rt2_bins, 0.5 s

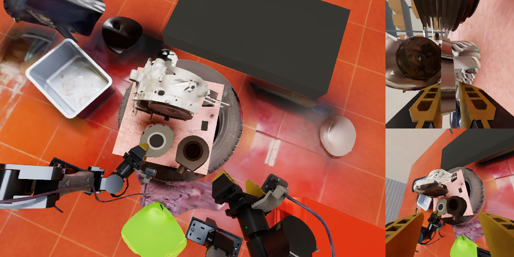R 229 -249 332, 68 44 -59, 4 -82 -57, 92. L 219 60 71, 93 -29 -22, -22 5 -97, 22. Camera 212 -136 834, 19 7 -98, 37 -93 0

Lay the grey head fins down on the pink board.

0 128 128 129 128 128 128 1 116 134 120 133 139 130 84
